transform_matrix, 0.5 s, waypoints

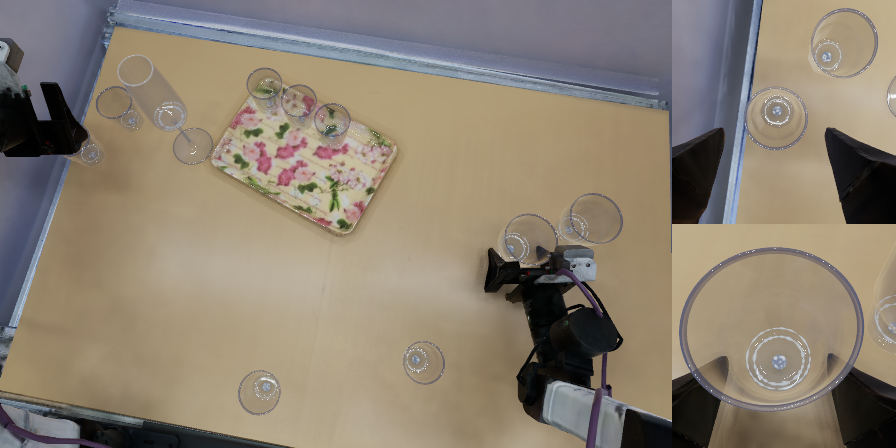R 416 -298 31, 95 19 -27, 19 -98 -1, 79. L 470 490 119, 67 12 -73, 17 -99 0, 82. Camera 234 -11 757, 24 4 -97, 16 -99 0
right matrix: 0.265 0.191 0.945 0.416 0.040 -0.981 0.187 -0.298 0.964 -0.012 -0.267 0.031; gripper: 0.079
left matrix: 0.719 0.168 0.675 0.470 0.121 -0.986 0.116 0.490 0.685 -0.002 -0.729 0.119; gripper: 0.082

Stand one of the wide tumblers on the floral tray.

right matrix: 0.239 0.179 0.954 0.427 0.030 -0.984 0.177 -0.296 0.971 -0.014 -0.241 0.038
left matrix: 0.718 0.167 0.675 0.470 0.121 -0.986 0.115 0.489 0.685 -0.001 -0.729 0.119; gripper: 0.083
